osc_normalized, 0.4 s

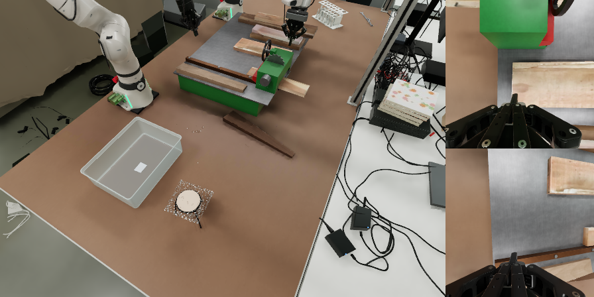R 145 -168 232, 31 1 -95, 95 1 31, 0. L 574 62 180, 1 -16 -99, -100 -4 0, 0. Camera 862 -1145 868, -30 52 -80, 87 49 -1

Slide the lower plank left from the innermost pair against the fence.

[0.000, 0.000, 0.000, 0.000, 0.000, 0.000, 0.99, 0.073, -0.002, -0.213, -0.011, 0.003, -0.012, 1.00]
